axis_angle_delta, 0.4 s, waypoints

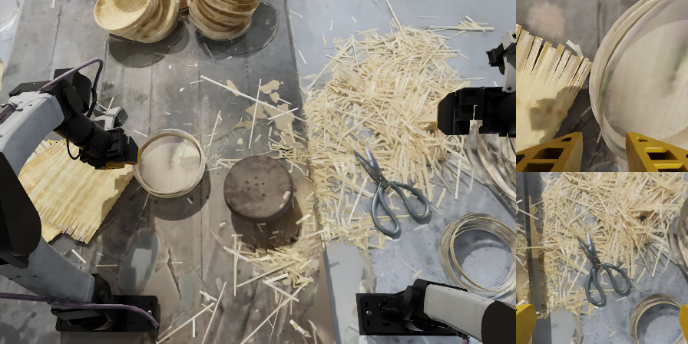R 279 -350 321, 49 1 -87, 1 -100 -1, 94. L 315 296 85, -1 -29 -96, 9 -95 28, 27. Camera -23 -14 801, 40 2 -92, 0 -100 -2

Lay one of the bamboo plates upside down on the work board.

left position: 0.6 -0.2 -1.5; rotation: -0.48 -0.63 -0.61 2.0; gripper: 2.7
